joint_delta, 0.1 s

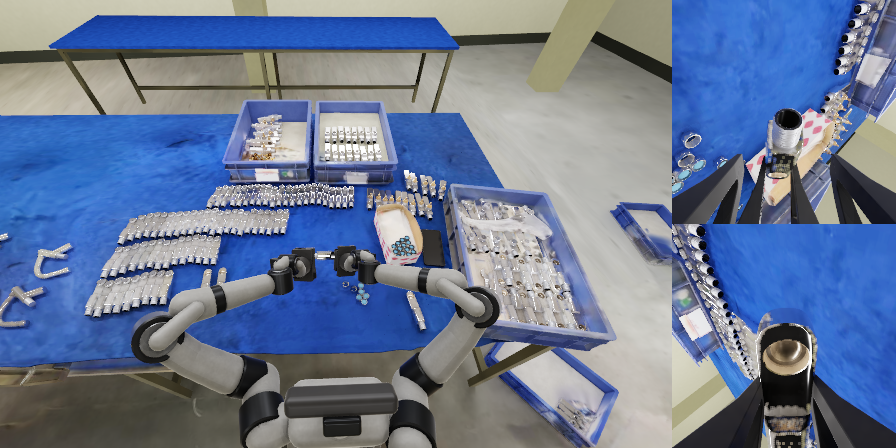R joints 39 152 82 -130 -100 -33 -2, 493 -19 144, 68 34 -65, -71 5 -71, 28. L joints 27 138 77 -143 -101 -36 2, 458 69 184, 69 -29 -66, 70 4 72, 54. Camera -69 18 1013, 63 -3 -77, -4 -100 2

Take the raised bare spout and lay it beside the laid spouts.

R498506498504483511500472 L499511506501496511503501
